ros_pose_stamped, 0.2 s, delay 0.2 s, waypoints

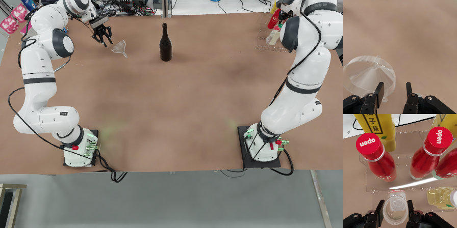R 676 -736 217, 33 -8 -94, -23 -97 0, 42. L 642 404 99, -48 -35 -81, -70 71 11, 40. Camera -304 -4 1158, 37 -1 -93, -3 -100 -1
right_pose: {position: {x: 0.6759, y: -0.7364, z: 0.2174}, orientation: {x: 0.978, y: -0.113, z: 0.171, w: 0.021}}
right_gripper: {position: 0.0416}
left_pose: {position: {x: 0.6421, y: 0.4040, z: 0.0987}, orientation: {x: 0.374, y: -0.874, z: 0.069, w: 0.303}}
left_gripper: {position: 0.0403}

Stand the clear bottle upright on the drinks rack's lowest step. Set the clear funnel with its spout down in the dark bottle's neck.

right_pose: {position: {x: 0.6759, y: -0.7365, z: 0.2173}, orientation: {x: 0.978, y: -0.113, z: 0.171, w: 0.021}}
right_gripper: {position: 0.0016}
left_pose: {position: {x: 0.6298, y: 0.3922, z: 0.0727}, orientation: {x: 0.370, y: -0.874, z: 0.075, w: 0.305}}
left_gripper: {position: 0.0400}
